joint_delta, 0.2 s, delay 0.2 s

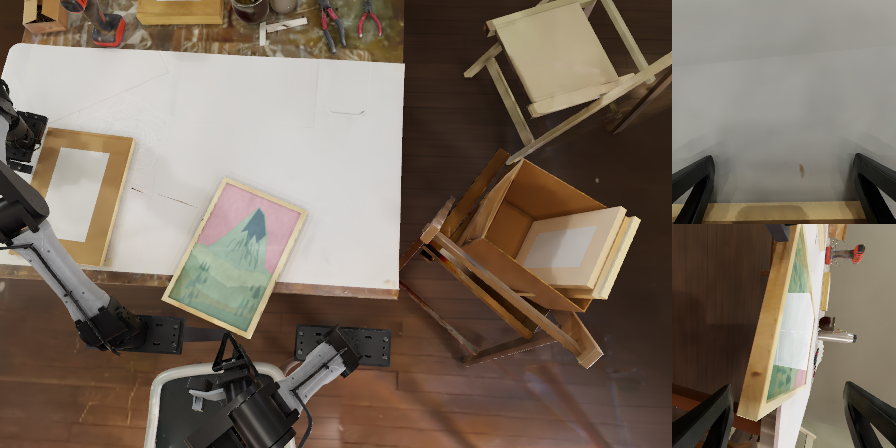R joints 132 120 51 -67 61 51, -13 5 45, 89 32 -33, 32 10 94, 76. L joints 34 144 120 -54 -16 -50, 419 562 14, 2 34 -94, 100 -8 0, 98. Camera 20 -223 1039, 24 2 -97, 6 -100 -1

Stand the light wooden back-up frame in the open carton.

R443498451640536404501 L490466490478517490501
